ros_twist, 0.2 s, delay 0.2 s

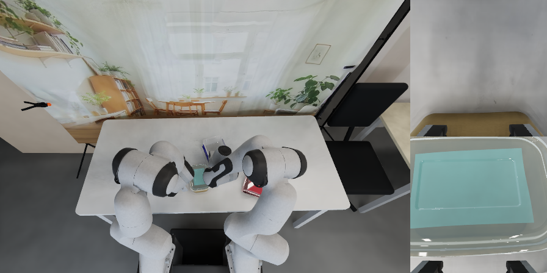R 391 -55 67, -1 23 -97, 99 11 1, 49. L 369 89 64, 4 -25 -97, 99 14 1, 47. Camera -148 -40 1255, 57 2 -82, 2 -100 -1

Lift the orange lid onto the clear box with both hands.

right_twist: {linear: {x: 0.019, y: 0.039, z: 0.060}, angular: {x: 0.00, y: 0.00, z: 0.00}}
right_gripper: {position: 0.050}
left_twist: {linear: {x: 0.008, y: 0.114, z: 0.060}, angular: {x: 0.02, y: 0.02, z: 0.01}}
left_gripper: {position: 0.048}
